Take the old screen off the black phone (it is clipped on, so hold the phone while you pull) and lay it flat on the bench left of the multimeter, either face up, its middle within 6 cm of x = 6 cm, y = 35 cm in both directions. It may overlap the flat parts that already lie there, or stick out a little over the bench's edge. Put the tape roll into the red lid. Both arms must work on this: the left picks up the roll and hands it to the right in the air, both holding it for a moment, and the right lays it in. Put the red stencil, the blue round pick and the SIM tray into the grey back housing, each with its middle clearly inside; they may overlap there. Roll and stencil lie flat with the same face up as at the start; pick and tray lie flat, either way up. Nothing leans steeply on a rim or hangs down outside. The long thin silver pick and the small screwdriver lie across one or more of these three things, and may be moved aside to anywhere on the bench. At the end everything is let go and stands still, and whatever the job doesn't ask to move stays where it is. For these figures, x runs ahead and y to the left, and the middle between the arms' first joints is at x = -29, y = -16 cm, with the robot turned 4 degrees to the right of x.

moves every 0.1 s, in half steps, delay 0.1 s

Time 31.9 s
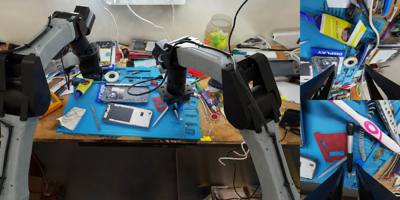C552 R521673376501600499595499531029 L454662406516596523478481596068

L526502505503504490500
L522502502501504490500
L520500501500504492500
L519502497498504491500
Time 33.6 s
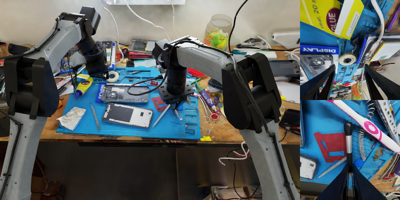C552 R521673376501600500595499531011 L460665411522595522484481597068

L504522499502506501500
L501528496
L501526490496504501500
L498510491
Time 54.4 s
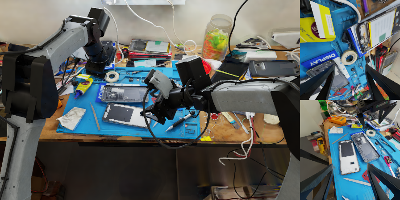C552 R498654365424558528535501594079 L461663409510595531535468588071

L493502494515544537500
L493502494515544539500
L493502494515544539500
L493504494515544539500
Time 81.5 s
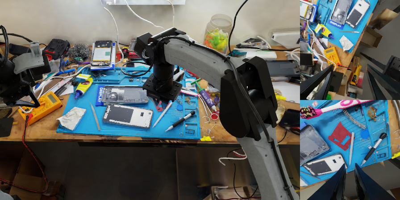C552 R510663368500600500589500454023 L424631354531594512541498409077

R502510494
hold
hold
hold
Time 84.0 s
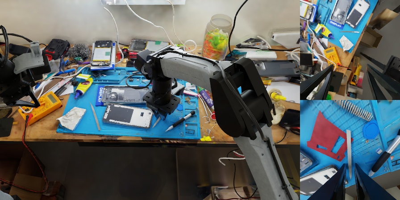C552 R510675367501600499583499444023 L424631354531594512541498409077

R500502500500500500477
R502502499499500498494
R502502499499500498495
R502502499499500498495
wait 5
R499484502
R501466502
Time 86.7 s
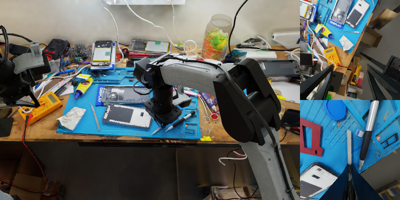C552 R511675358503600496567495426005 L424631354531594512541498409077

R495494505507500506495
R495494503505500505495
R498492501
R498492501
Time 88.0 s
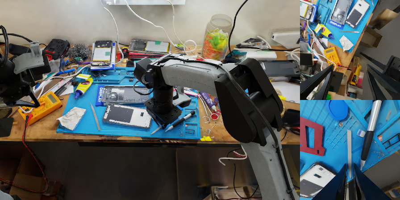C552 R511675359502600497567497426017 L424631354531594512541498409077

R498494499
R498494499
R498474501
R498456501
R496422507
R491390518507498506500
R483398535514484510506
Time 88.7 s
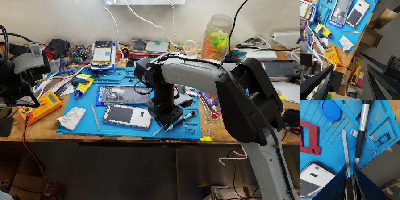C552 R512671357505600494567492426017 L424631354531594512541498409077

R486424538518468509506
R493448535519456505510
R499454537520448503507
R499456543522444502510
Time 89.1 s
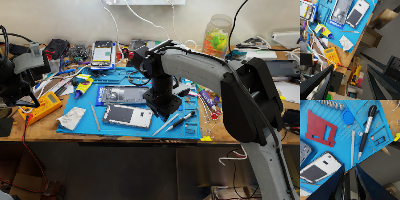C552 R511665360503600497576496435027 L424631354531594512541498409077

R500456548522444502507
R499456551524442502510
R498458553524442502507
R501460552524442502509
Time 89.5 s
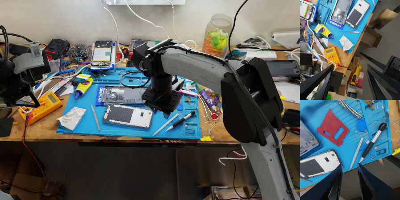C552 R510664363503600503590498457039 L424631354531594512541498409077

R503460552523442500507
R505460551523442500510
R506462549523442500507
R506464547523442500509
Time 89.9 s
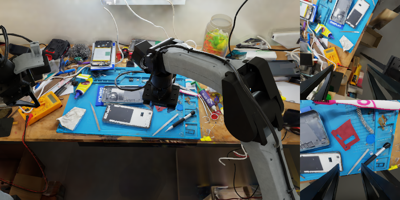C552 R509664369500599512599502486053 L424631354531594512541498409077

R512466542519442497507
R513470537520444495510
R511470536519444497507
R514474535518452496500
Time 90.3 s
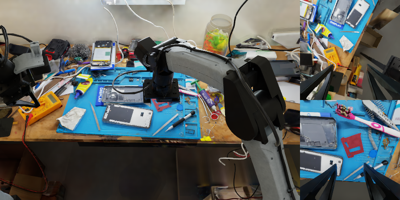C552 R509665374497598518599501513065 L424631354531594512541498409077

R512472534515462500500
R512474534514472502500
R509476529512478503500
R508480525508482502500
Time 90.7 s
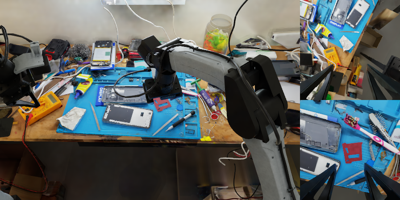C552 R510665378494598521596500527065 L424631354531594512541498409077

R507482522508482502500
R502486523507484504500
R502488525507486504500
R504490518503490503500
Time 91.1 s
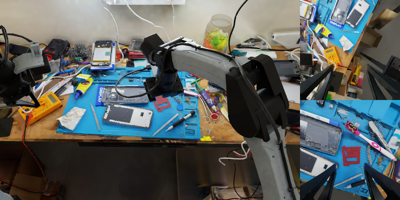C552 R510665381493597523594499534065 L424631354531594512541498409077

R503490513503492503500
R501486513503494503500
R499482512505496503500
R501482513505496505500
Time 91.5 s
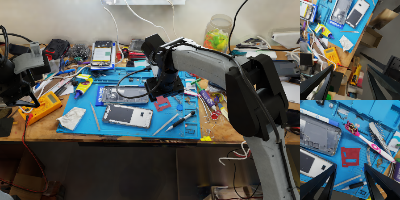C552 R511666381493597523593498536065 L424631354531594512541498409077

R501482513503498505500
R502484509
R498484508
R497484505
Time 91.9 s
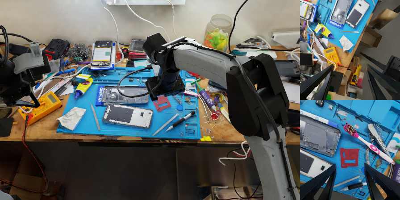C552 R511666382492597523593499537065 L424631354531594512541498409077

R495484505
R497486503
R499488504
R499492502
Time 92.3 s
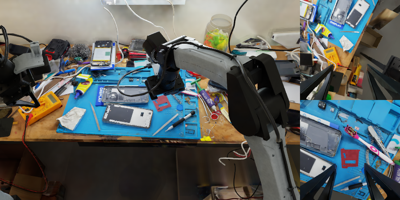C552 R511665383491597524593500537065 L424631354531594512541498409077

R499492502
R500494500
R500494500
R500496500
R500496500
R500496500
R500496500
R500496500
R500496500
R500496500
R500496500
R500496500
R498514501
R497528505
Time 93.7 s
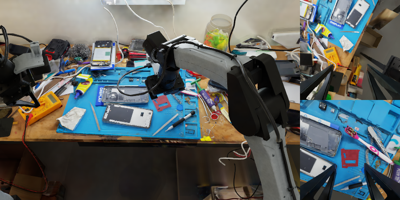C552 R511665383491597524593500537065 L424631354531594512541498409077

R497534503
R503546495
R507556489495498495500
R510562486493498494500
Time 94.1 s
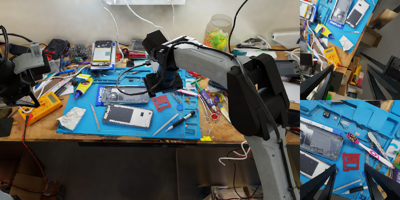C552 R509665385488595528593501537065 L424631354531594512541498409077

R510554486491500494500
R510552486491500494500
R507554487491500494500
R507560487491498494500
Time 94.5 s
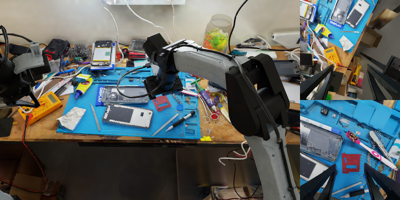C552 R509667385488595528593501537065 L424631354531594512541498409077

R508566486491500494500
R510564484489500493500
R511562480487500493500
R511558482489498493500
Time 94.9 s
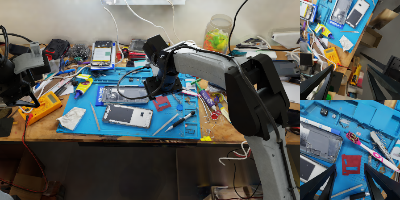C552 R509668385487595529593501537065 L424631354531594512541498409077

R511558482489500493500
R511554482490500491500
R510552486490500491500
R507546487489498493500
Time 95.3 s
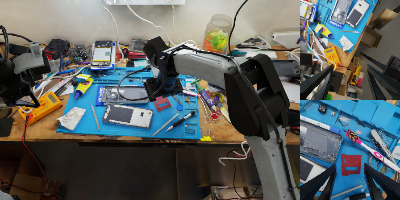C552 R509669385488595528593501537065 L424631354531594512541498409077

R507538487491500494500
R504520491
R501506496
hold
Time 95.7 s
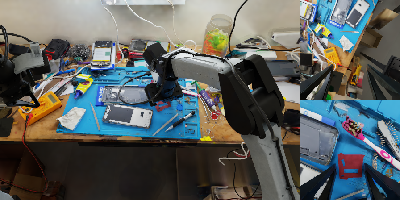C552 R510674384490596525593500537065 L424631354531594512541498409077

hold
R501502498500500500477
R501502498500500500477
R501504498498498499488
R501502496498500499488
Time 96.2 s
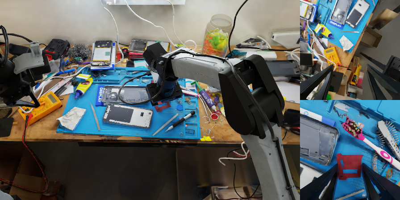C552 R510674384490596525593500537055 L424631354531594512541498409077

R501502498500500500488
hold
R501504498
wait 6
R501484498
R501468498
R500440500
R497410505
R467400522515506506490
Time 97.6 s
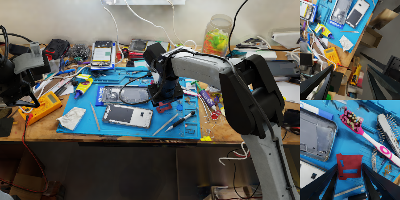C552 R513673380495598518593498537056 L424631354531594512541498409077

R440394540530514512490
R422414546538524514490
R411436539538532512490
R431454536533528509490
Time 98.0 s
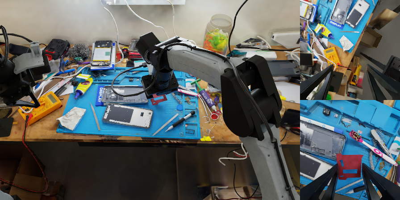C552 R503663384491595531595498531056 L424631354531594512541498409077

R437466537531532508490
R437470542533536507490
R441466543531532508490
R445472535531528508490
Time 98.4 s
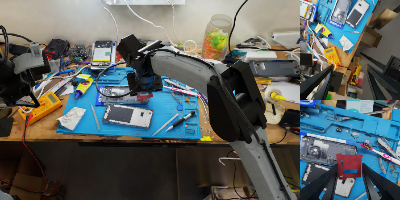C552 R493663388495590543598497519056 L424631354531594512541498409077

R454476533529526510490
R465478532525524507490
R475486524519516505490
R484488521515512506490
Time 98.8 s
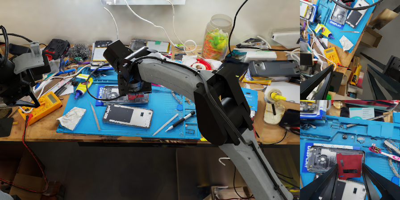C552 R488666390498587550599497510055 L424631354531594512541498409077

R490488516513508505490
R495494511510506503490
R498502506506506500490
R498504506506504502490
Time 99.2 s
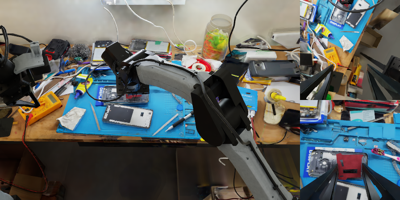C552 R487666391497585552600498508055 L424631354531594512541498409077

R496506507506504502490
R499510504504504499490
R497500505506504500490
R497498505506504500490
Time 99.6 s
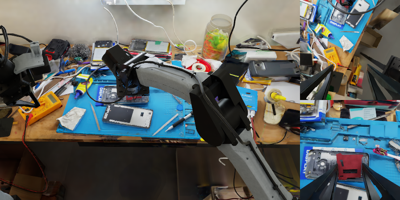C552 R487668391497585553600499508055 L424631354531594512541498409077

R499494504506504500490
R497494503506504500490
R497492503
R497488505506504502490
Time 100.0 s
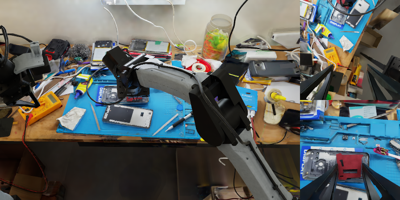C552 R487669391497585553600498508055 L424631354531594512541498409077

R495488505
R495490505
R495492503
R495492505
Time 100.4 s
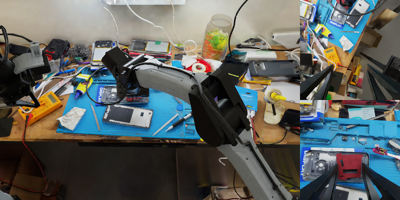C552 R487669391499584554600498506055 L424631354531594512541498409077

R495492503
R497492503
R497492503
R497492503
R497494503
R498496501
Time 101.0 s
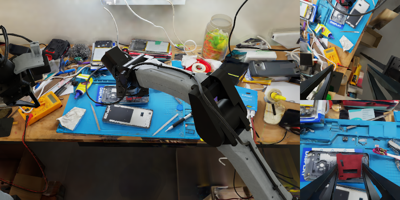C552 R487668392498584555600498506055 L424631354531594512541498409077

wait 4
R500500500
R501504498
R499506496
R502508494
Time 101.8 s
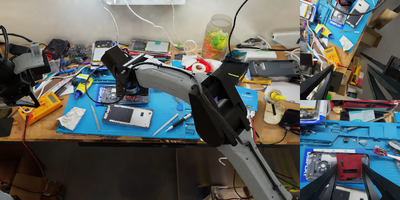C552 R486668392497583555600499506055 L424631354531594512541498409077

R504510493499500498514
R504510491497500497509
R506510491497500497505
R506510491
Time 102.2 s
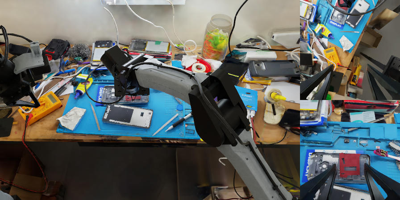C552 R486667392497583556600500506064 L424631354531594512541498409077

R506510491
R506510491
R506510491
R503490497
R497468503
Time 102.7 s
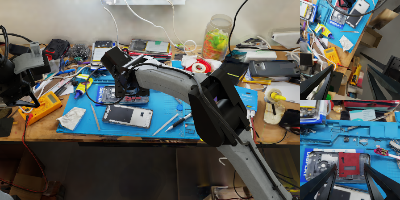C552 R487669391499584554600498506064 L424631354531594512541498409077

R491432510
R482404520507500506500
R498418508501488502500
R512444493496478499500
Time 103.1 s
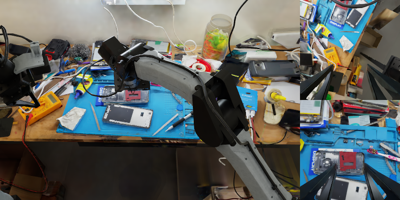C552 R486659391499585553600497506064 L424631354531594512541498409077

R534474474490464491493
R545470464488454491493
R549460469489450495493
R551458472489448495500
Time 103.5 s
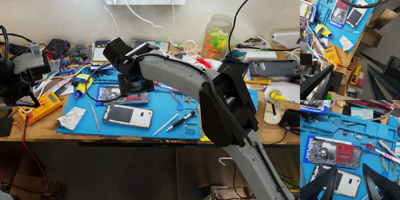C552 R492660385497589545597491525056 L424631354531594512541498409077

R547466469487446493494
R545474464487444493500
R543478462486444492494
R545478462485444494500
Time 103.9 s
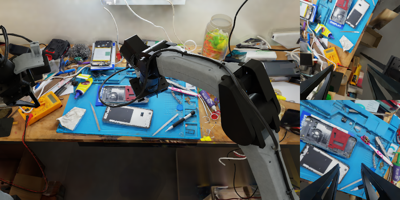C552 R501660379493594535587489548049 L424631354531594512541498409077

R547476463485444494494
R550476459485444494500
R548478459487442495494
R547478461486442496500
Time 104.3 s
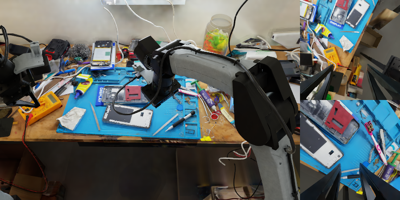C552 R509661373493597524574489566043 L424631354531594512541498409077

R547480461486442496494
R547480461486444496500
R546482458487444495494
R546482458486444496500
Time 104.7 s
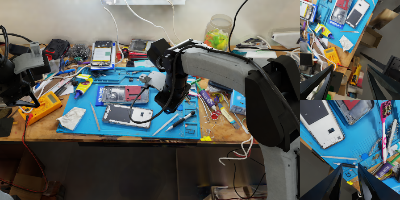C552 R518662365496599511552493585034 L424631354531594512541498409077

R545486462486444496494
R542488466486446496500
R528486478492458500500
R522490481495468503500
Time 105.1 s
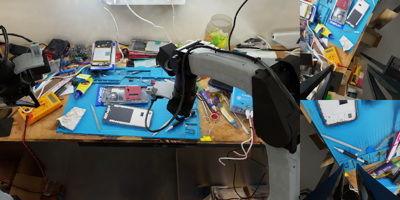C552 R525663359501600502530498595029 L424631354531594512541498409077

R521490483498478506500
R521492483498482506500
R517490490500486506500
R512488495502488507500
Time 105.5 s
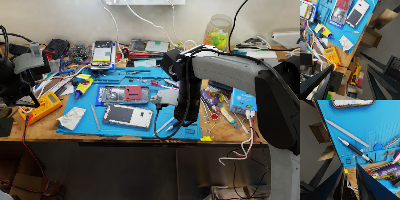C552 R529665355503600498521501598029 L424631354531594512541498409077

R512488495502490507500
R511488497502490507500
R511488497503490505500
R511486499503492505500
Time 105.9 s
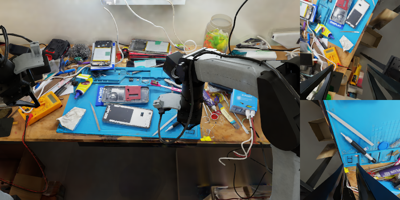C552 R531666354503600497517502599029 L424631354531594512541498409077

R508484502503494505500
R505482505504496507500
R502482507504498507500
R502482507504498507500
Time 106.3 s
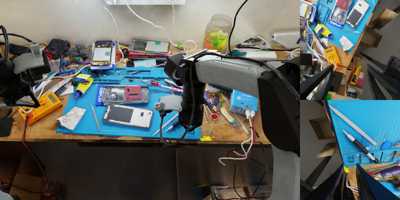C552 R531667353504600497515503599029 L424631354531594512541498409077

R502480507504498507500
R502480507504498507500
R498484506505498505500
R498492501
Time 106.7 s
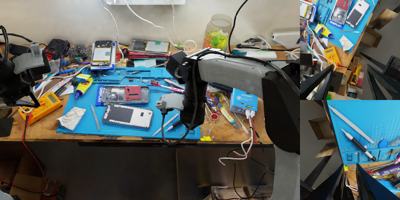C552 R532664354502600499515500599029 L424631354531594512541498409077

hold
hold
hold
hold
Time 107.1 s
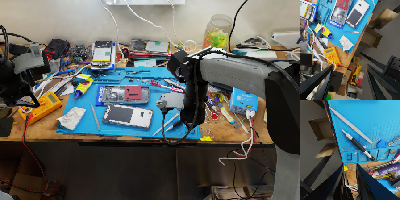C552 R532664354501600499514501599029 L424631354531594512541498409077

hold
hold
R501516498500504500500
R501530496500508500500
R504536493498508499500
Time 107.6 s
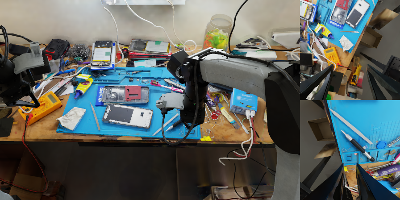C552 R532665354500600500514500599029 L424631354531594512541498409077

R504534493496508499500
R503532497496506499500
R503530497496506499500
R503526497497506497500
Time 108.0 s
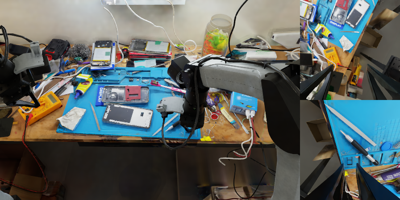C552 R532669354499600501515499599029 L424631354531594512541498409077

R503528495495506497500
R503530497495504497500
R503534495495504497500
R506538493493504496500
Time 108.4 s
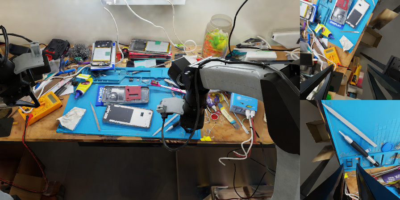C552 R532671354498600502516498599029 L424631354531594512541498409077

R506536493493504494500
R506530493493504494500
R506528493491504494500
R506528493491504494500
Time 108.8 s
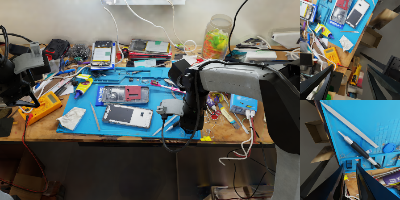C552 R532672354498600502516498599029 L424631354531594512541498409077

R506528493493504494500
R505526495493504494500
R503520495495504497500
R502510499
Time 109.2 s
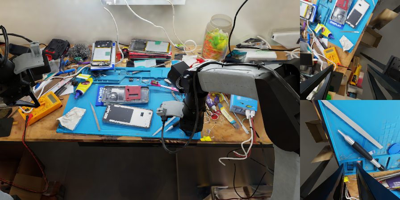C552 R532675353500600499517501599029 L424631354531594512541498409077

hold
hold
R502502501499500498477
R502504501499500498477
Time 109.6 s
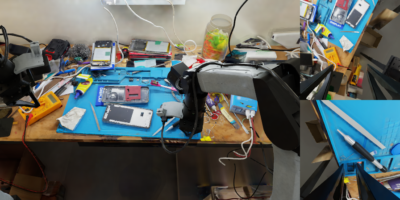C552 R532675353500600499518501598015 L424631354531594512541498409077

R500502500500500500491
R499502502500500500493
R501502498498500499493
R500502500498500499493
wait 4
R500484500
R500466500
